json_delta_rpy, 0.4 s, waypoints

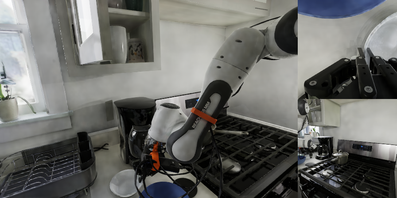R 520 453 32, 23 27 -93, 30 89 34, 9. Camera 49 671 494, 84 -49 -22, -51 -86 -5

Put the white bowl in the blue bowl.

{"arm": {"position": {"x": -1.2, "y": -2.1, "z": 30.9}, "rotation": {"roll": -0.1, "pitch": 0.2, "yaw": 0.0}, "grip": 0.00}}
